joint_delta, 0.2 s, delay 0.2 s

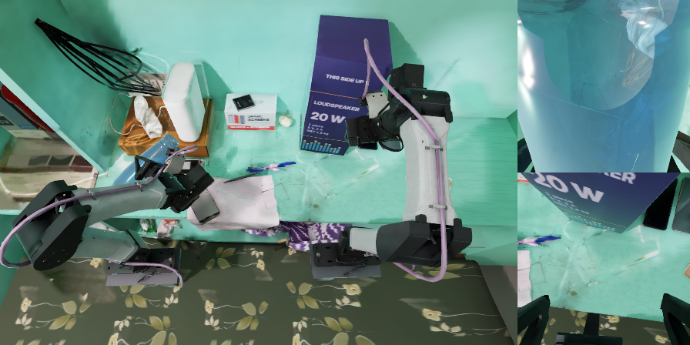R joints -8 73 85 -79 -5 -13, 263 -333 286, 40 3 -92, 10 -100 1, 90. L joints -48 78 34 -37 -84 -20, 255 277 185, 75 65 -11, 24 -42 -87, 72. Camera -156 -25 875, 47 -3 -88, -3 -100 1

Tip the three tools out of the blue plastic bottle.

R612470434520490454500 L551494487548496379488
